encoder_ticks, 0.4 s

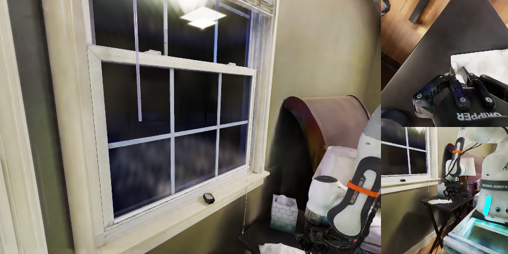R joints -53 34 11 -139 -45 172 51, 371 -249 23, 2 -1 -100, 77 64 1, 23. Camera 224 542 680, 74 -65 -20, -66 -75 1
1441,2436,2176,463,1534,4009,2623,23

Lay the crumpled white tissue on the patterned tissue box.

1440,2444,2182,470,1540,3996,2619,0
